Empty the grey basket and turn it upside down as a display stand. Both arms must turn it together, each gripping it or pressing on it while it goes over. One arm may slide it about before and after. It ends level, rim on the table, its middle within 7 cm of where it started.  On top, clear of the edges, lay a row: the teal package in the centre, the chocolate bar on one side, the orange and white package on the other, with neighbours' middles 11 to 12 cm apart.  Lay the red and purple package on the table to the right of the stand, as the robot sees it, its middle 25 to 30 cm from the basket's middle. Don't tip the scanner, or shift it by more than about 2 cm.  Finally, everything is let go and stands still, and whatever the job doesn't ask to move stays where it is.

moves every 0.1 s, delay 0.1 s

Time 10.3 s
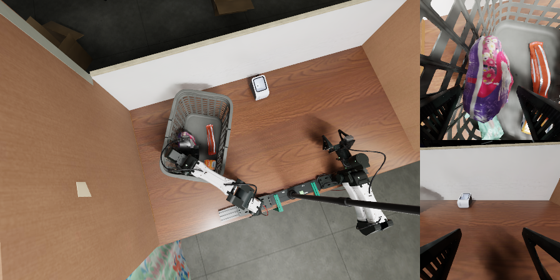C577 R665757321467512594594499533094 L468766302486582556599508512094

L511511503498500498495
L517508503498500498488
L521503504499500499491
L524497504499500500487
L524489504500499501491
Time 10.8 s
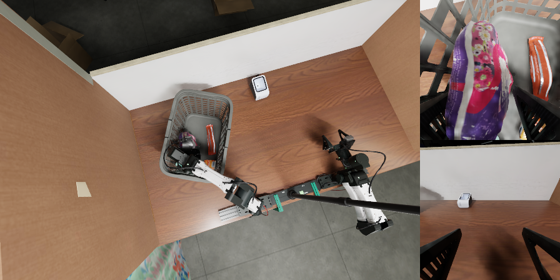C577 R665757321467512594594499533094 L472773302490583554599505510079

L518481504501498503493
L512480502501498504500
L507483501500497503484
L505486500500498503484
L504487500500498503484
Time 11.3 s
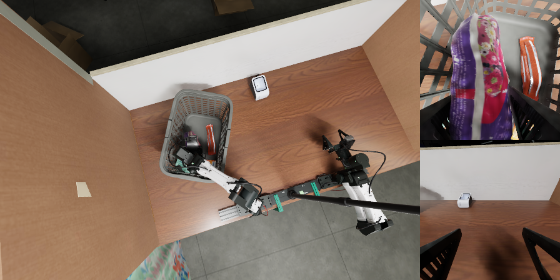C577 R665757321467512594594499533094 L477772303491583555599505509060

L503487500500498503484
L503487500500498503484
L503488500500498503484
L502489499500498503484
L500490500500499502484
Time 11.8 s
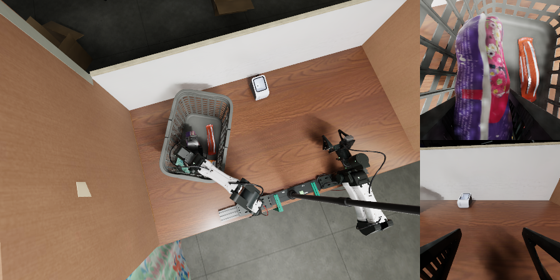C577 R665757321467512594594499533094 L478771303490583554599506510050

L499493501501499501492
L499496501501500501492
L500487501501500501492
L501477501
L502460505502502504490
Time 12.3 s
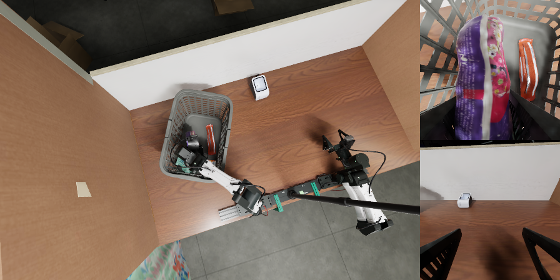C577 R665757321467512594594499533094 L478769302489584553599506512049

L500444512504502507490
L500429518506503510490
L502423520507502511490
L500424516507500509490
L497427510507497505490
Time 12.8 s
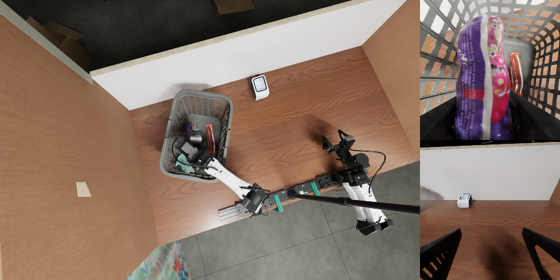C577 R665757321467512594594499533094 L481747307485581557599512509048

L495423506509495504490
L495418506511494505490
L497422506513494505490
L498429506513494504490
L498450506511495501490
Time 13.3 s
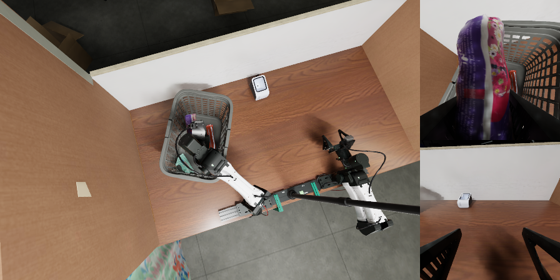C577 R665757321467512594594499533094 L482710307472569567596521517048

L496465506509497500490
L495488507505498498490
L494502508502500497490
L493510509500501496490
L493510509500501497490
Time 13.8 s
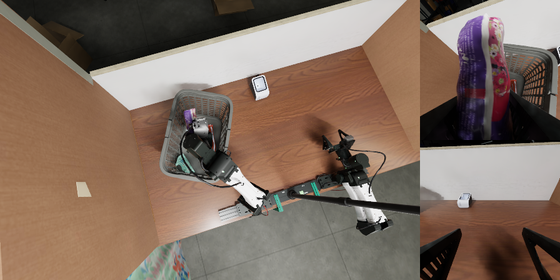C577 R665757321467512594594499533094 L483695307466561572594523525048

L494511508500501497490
L495511508499502497490
L495512507499502497490
L496509505
L499502502
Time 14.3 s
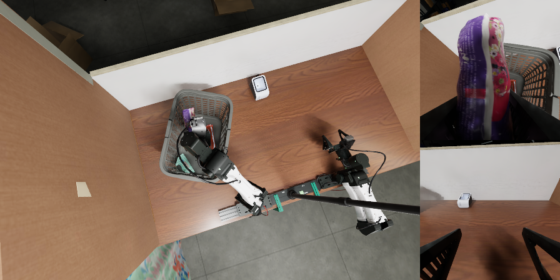C577 R665757321467512594594499533094 L482697309468562571595521524047

hold
hold
L501498498
L501497498
L501497498
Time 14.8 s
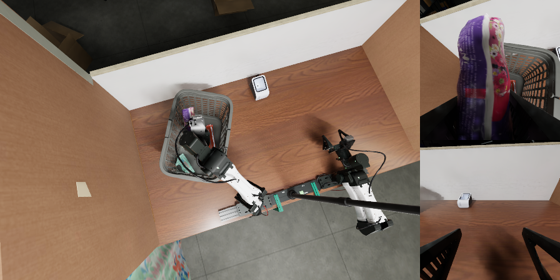C577 R665757321467512594594499533094 L482698309469563572595520523047

L502497498
L502496498
L502494498
L502493498
L502494498
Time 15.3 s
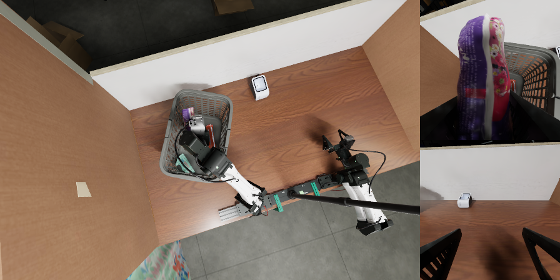C577 R665757321467512594594499533094 L481699310470563572595520523047

L502494498
L502495498
L501497499
hold
hold
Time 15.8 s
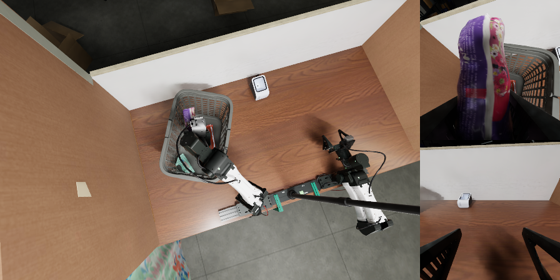C577 R665757321467512594594499533094 L482697309469562572595521523047

hold
L512495509502500497490
L524490517505500495490
L546481531510501489490
L561477539513501484490
L574478542514501478490
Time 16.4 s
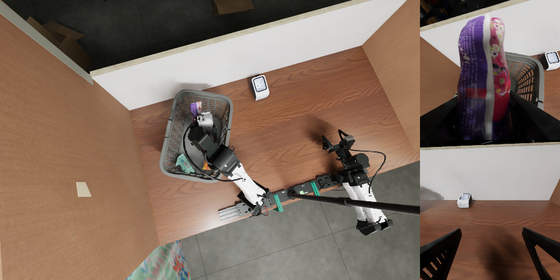C577 R665757321467512594594499533094 L492693316474558577597516520047

L580481544514501473490
L582497543508501468490
L581512544502501464490
L578530546495500463490
L576541546491499464490
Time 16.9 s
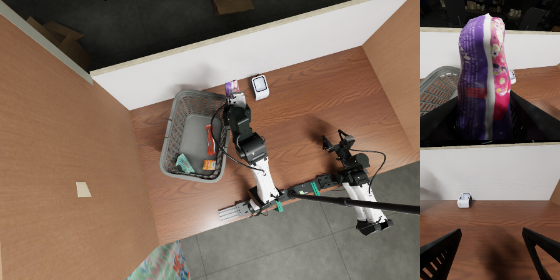C577 R665757321467512594594499533094 L529685334499549587598485509047

L574553546486498466490
L572563545482496468490
L570571544480494471490
L569580545477493474490
L569585542476492476490
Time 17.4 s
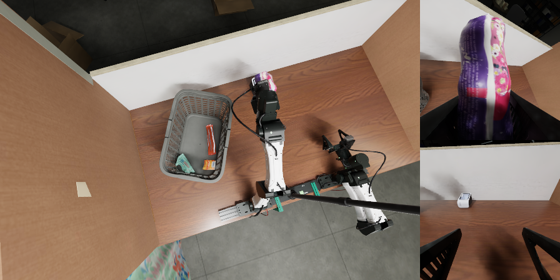C577 R665757321467512594594499533094 L565697350526553581587450505046

L569584540478490479490
L571584535479489480490
L572584532480488482490
L572587528480487482490
L571590526480486483490
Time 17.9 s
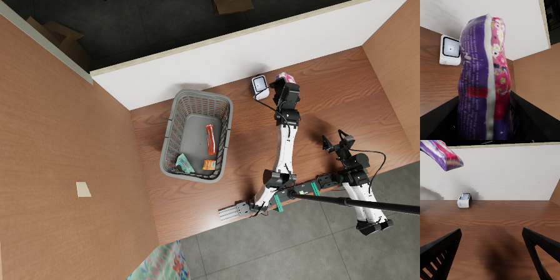C577 R665757321467512594594499533094 L600720363539558572571431516046

L570594522481486484490
L569596519482485485490
L569599514483485484490
L568600511484484484490
L559602507485484485490
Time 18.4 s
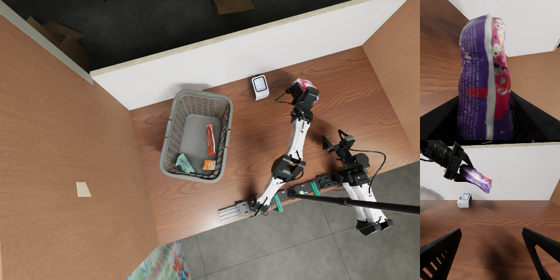C577 R665757321467512594594499533094 L634745371548555569551419529046

L551602504486484486490
L532597501487486491490
L517592500488488494490
L504578499490490498490
L494566500492491500490
